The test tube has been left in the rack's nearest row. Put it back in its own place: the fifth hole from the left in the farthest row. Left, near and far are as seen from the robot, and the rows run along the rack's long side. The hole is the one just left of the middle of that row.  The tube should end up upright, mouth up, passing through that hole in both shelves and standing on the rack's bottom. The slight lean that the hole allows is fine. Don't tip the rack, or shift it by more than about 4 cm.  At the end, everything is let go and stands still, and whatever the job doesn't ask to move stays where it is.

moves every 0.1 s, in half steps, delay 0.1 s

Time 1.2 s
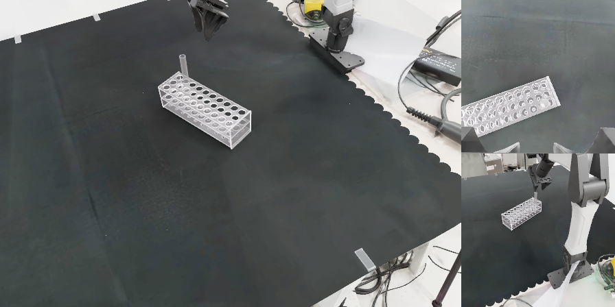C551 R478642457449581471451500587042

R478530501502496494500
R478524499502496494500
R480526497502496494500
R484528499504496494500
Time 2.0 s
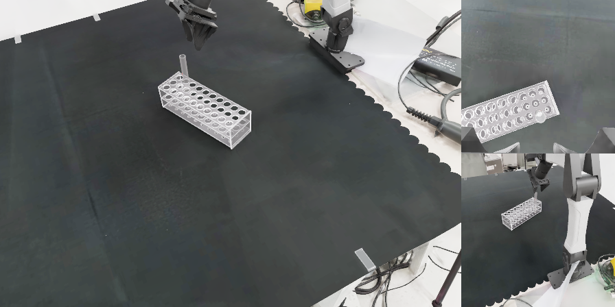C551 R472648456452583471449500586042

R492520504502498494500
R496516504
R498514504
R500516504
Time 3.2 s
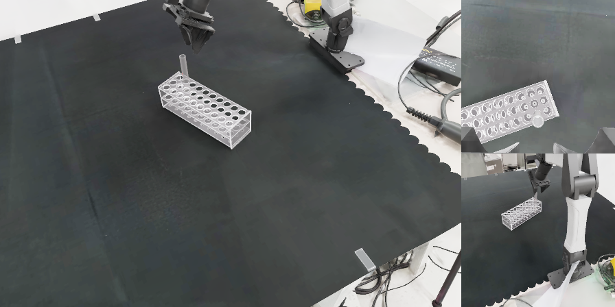C551 R471651457454584472448501586042

hold
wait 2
R492512496
R484526491
R477538487
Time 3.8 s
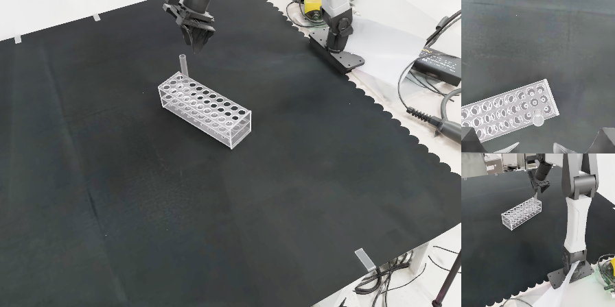C551 R471651457455585472448501586042

R471542482
R471536482
R473528483
R479518483498500506500
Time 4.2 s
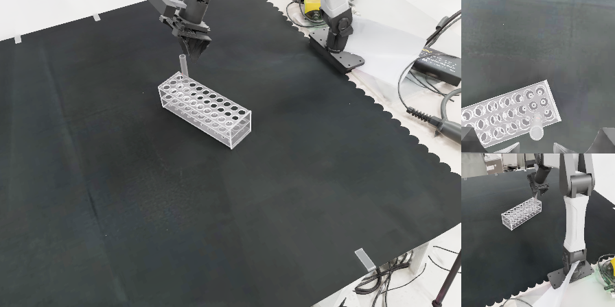C551 R468658456457586473448501586042

R481516485498500506500
R483516485498500506500
R483518485
R485520485
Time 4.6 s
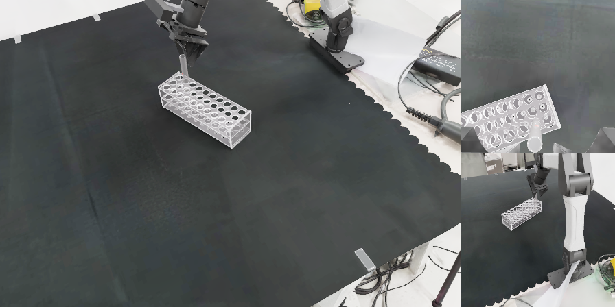C551 R467660455456585472448501586042

R485522485
R489518487
R491514489
R492508492
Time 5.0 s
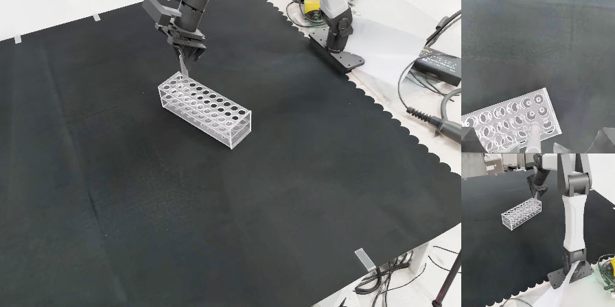C551 R465662455455585472448501586042

R494506492
R494506492
R494506492
R496508492
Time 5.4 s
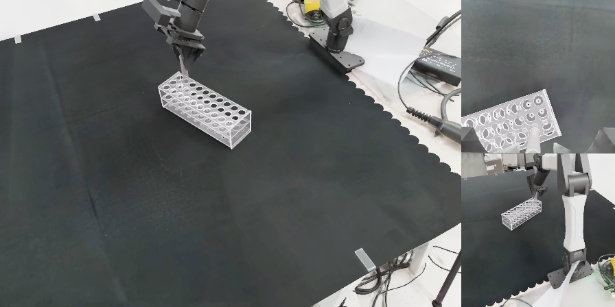C551 R464661454454584472448501586042

R500510494
R504510496
R506510498
R506506500
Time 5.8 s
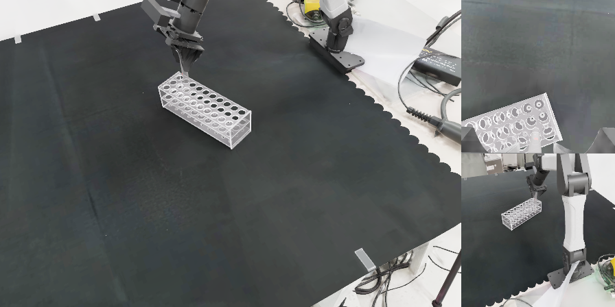C551 R464662453454584471448501586042

R502502502
R502500500
hold
R502500500500500500460
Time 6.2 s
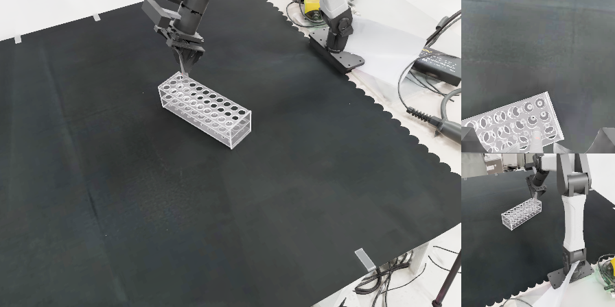C551 R464663453454584471448501586042

R502500498500500500460
R504500498500500498472
R504500500500500498487
R504494500502500498488
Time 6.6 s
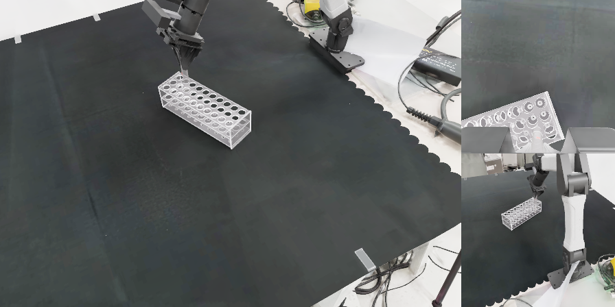C551 R464663453454584472448501586013

R506490500502500496488
R508478502
R510466503
R506450502
R506442502
R506434502
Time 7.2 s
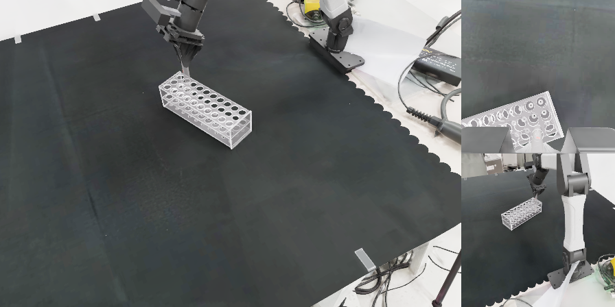C551 R465660453455585472448501586013

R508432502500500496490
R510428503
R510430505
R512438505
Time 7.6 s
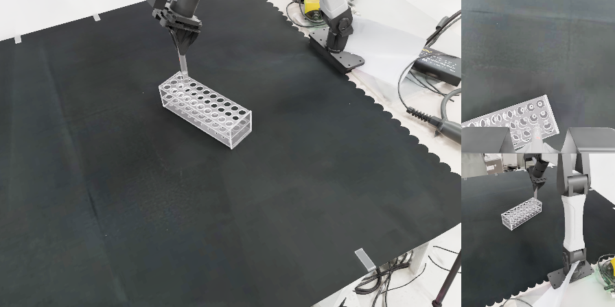C551 R464649453454584472449501586013

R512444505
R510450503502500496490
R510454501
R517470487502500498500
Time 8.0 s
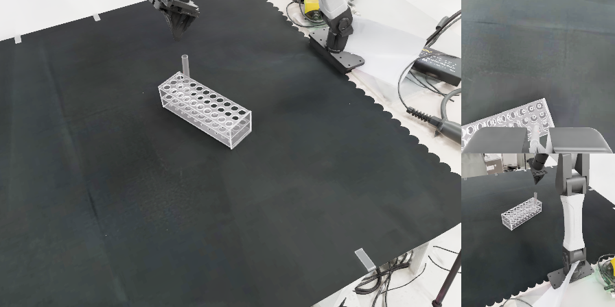C551 R463640452454584471449501586000

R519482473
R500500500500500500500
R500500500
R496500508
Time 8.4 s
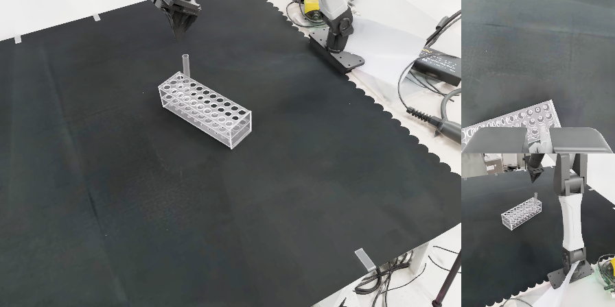C551 R465638448454584471447501585000

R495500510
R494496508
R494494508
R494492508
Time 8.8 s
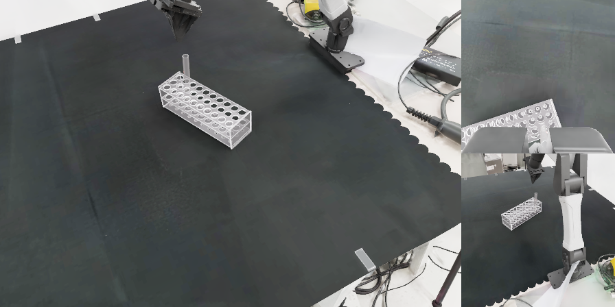C551 R465639449455584471447501585000

R494492508
R501506518500502502540
R507518526500502502540
R518530533500502502535
R518516531498500506514
R511494523495500512500
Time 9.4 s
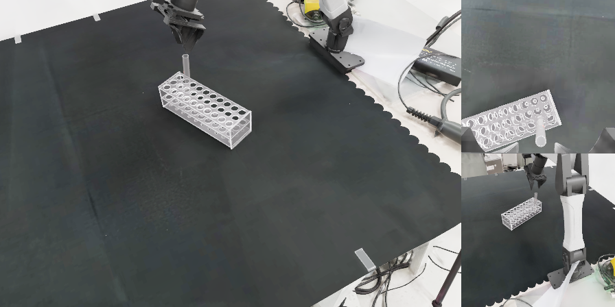C551 R468648453459587474449502586044

R499480516495498516500
R496474508495498516500
R500480506495496512500
R502484508497496510500
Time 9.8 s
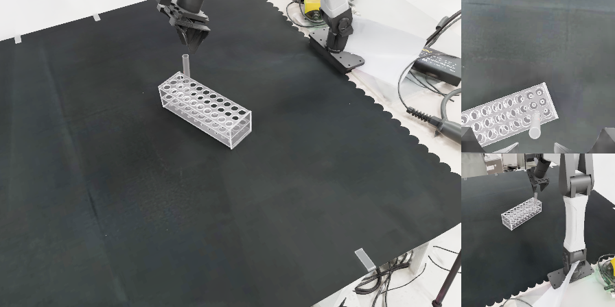C551 R469650456456586474451501587044

R505488510498496508500
R505486510498498508500
R507486510496498508500
R506482508496496508500
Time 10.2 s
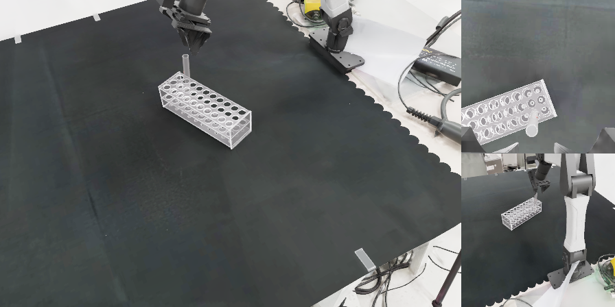C551 R470652458456586475451501587044

R504478504496496508500
R500474500498496508500
R500474498498496508500
R502474498498496508500
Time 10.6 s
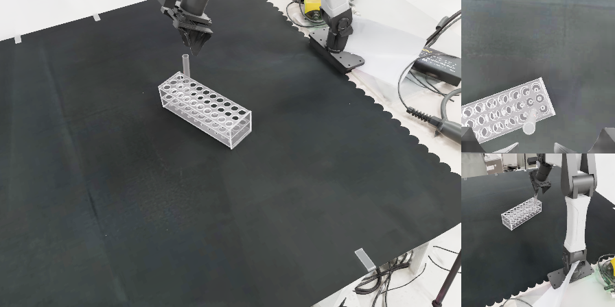C551 R470653459456586474451501587044

R502474498498496508500
R502478498498496506500
R502486498
hold
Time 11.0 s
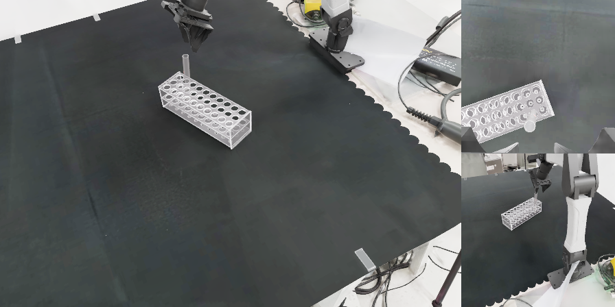C551 R470650459453584473450500587044

hold
hold
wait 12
R496518496
R491532489
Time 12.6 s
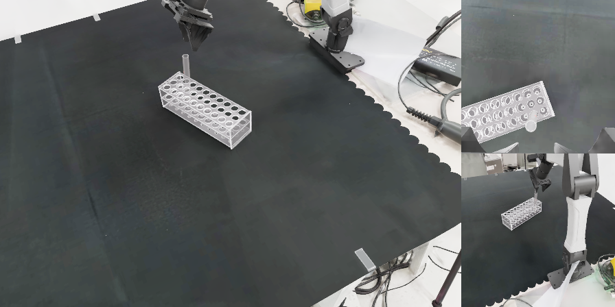C551 R470650458453584472449500586044

R485544483
R477548481
R477546481
R479536481
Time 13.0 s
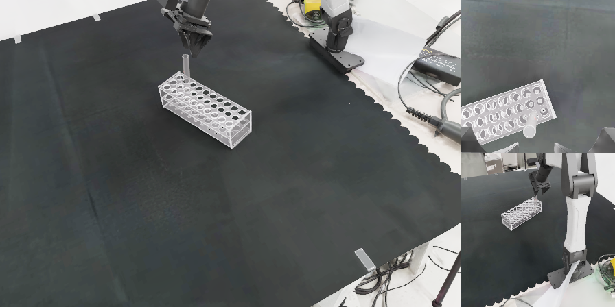C551 R469655458455585473449500586044

R481524481
R483518481
R483518483
R487522483
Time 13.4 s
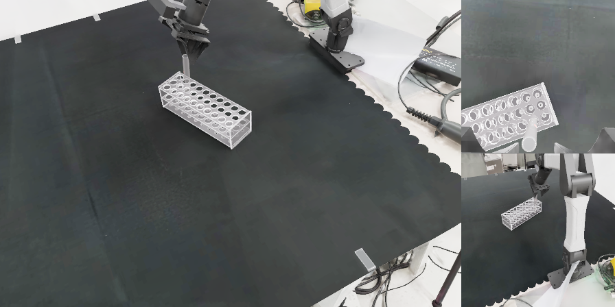C551 R468659457454585472449501586044

R487526483
R489528485500500500500
R491522485
R493516490
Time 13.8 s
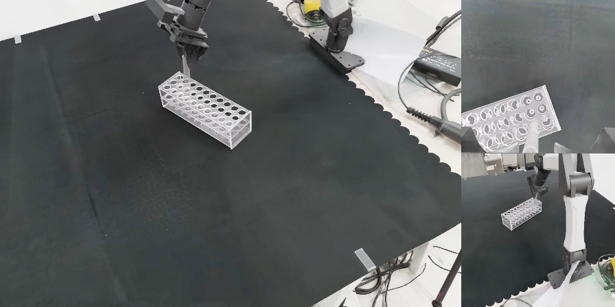C551 R466661455454584472449501586044

R493510490
R495508490
R495508490
R494508492
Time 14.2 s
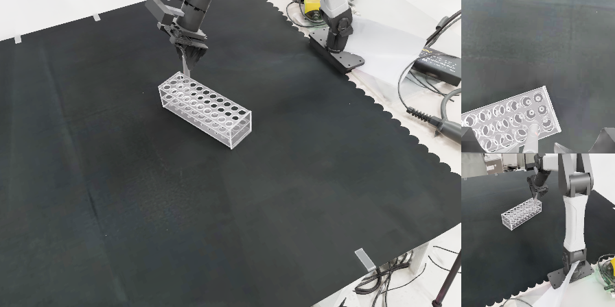C551 R466662455454584472449501586044

R496508492
R496504496
hold
hold
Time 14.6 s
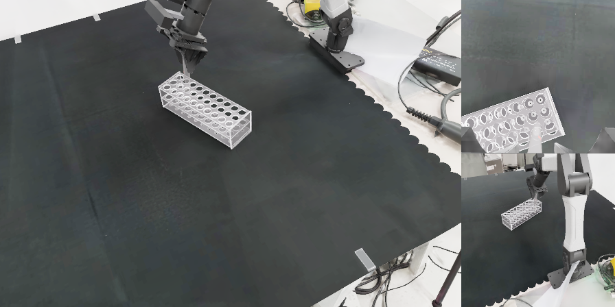C551 R466663454454584472449501586044

hold
hold
R498498502500500500460
R500498500500500500460
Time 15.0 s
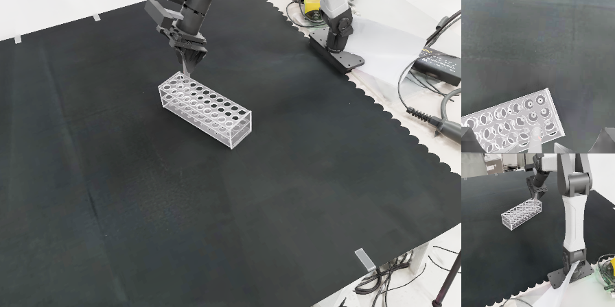C551 R466663454454584472449501586037

R498498500500500500471
R498498500500500500488
R500498500500500500488
R500498500500500500488
R502494502500500498490
R504492502
R508480504502500496490
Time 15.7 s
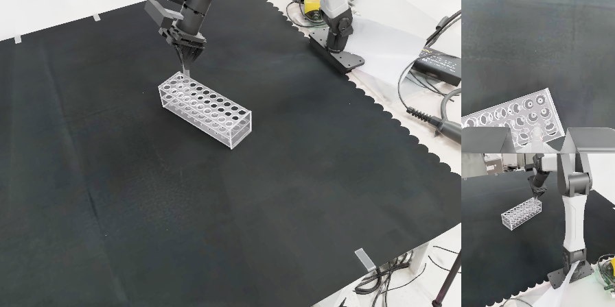C551 R466663454454584472449501586013

R510468505
R510454505
R512448505
R514446507502500494490
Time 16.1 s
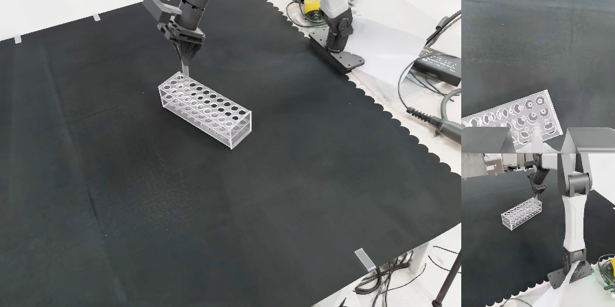C551 R465659454454585472449501586013

R516442507502500494490
R516438507
R518444507502500494490
R518450509502500492490
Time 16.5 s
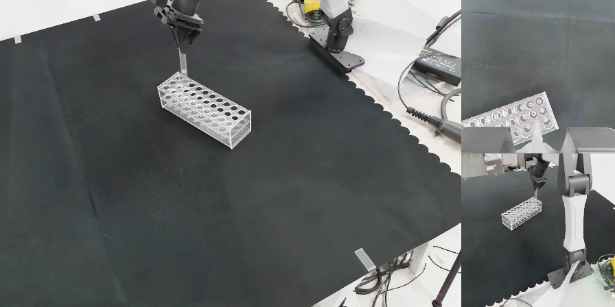C551 R465649454454584472449501586013

R518452507502500492490
R516458505502500492490
R514462501502500494490
R519478487502500494490
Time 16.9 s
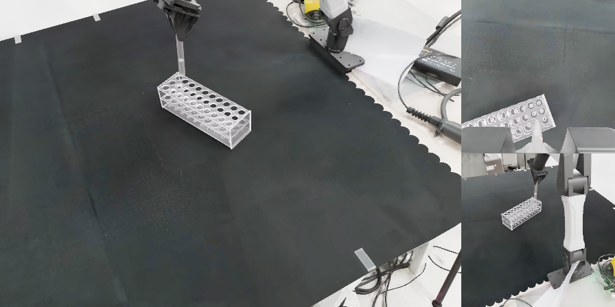C551 R464640453453584471449501586013

R525492473502500492490
R537502448505500490490
R540506430504500492490
R537504436502500494490
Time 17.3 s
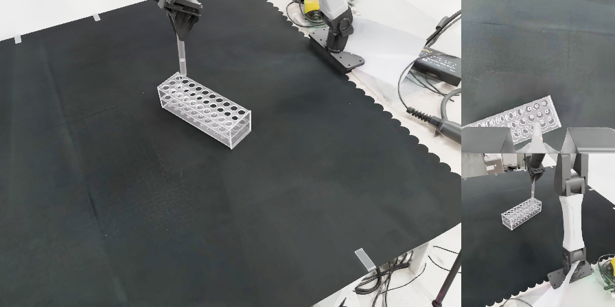C551 R466638448454584472448500586013

R535504444502502494490
R526502455502506494490
R522502463502506496490
R520504471502506496490
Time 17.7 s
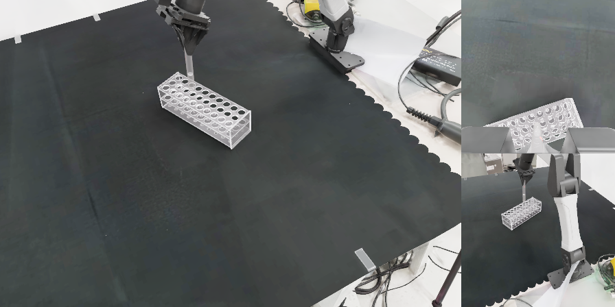C551 R471639436457586472447501585013

R521504477502504496490
R517504481
R513504487
R511504489502504498490
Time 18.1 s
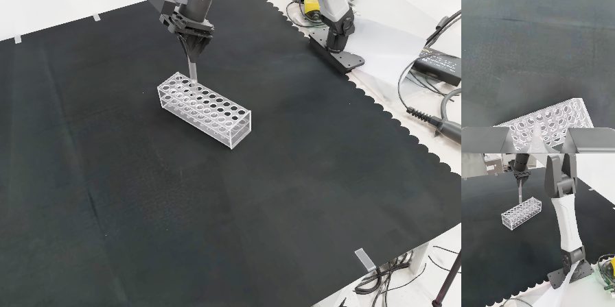C551 R473641432457586473448501585013

R511506489
R511508487
R511508487502500498490
R509504490
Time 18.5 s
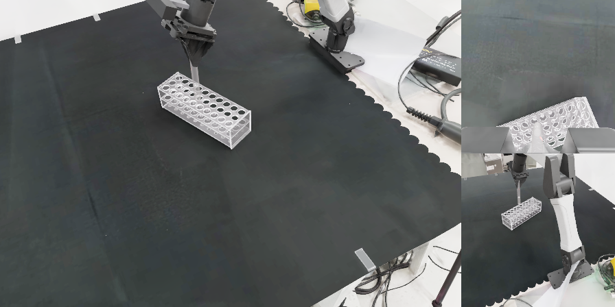C551 R475642430457587474449501586013

R504504496
hold
hold
R502496500
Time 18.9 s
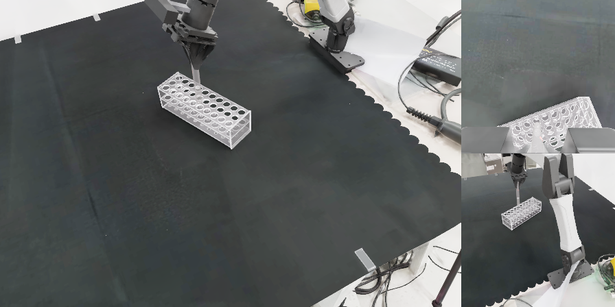C551 R475643429458587474449500586013

R502496500
R502496500
R502496500
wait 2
R504502502
hold
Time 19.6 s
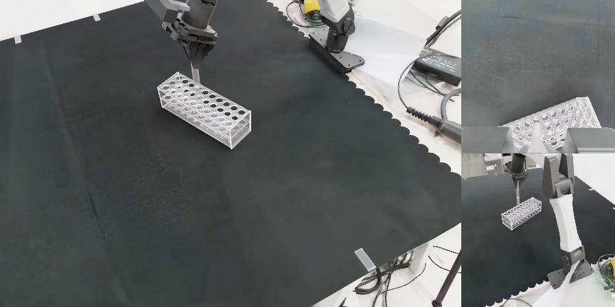C551 R475642429458587474449500586013

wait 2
R502506500
R502508498
R502514498
R502520498
R500522498
R496514498
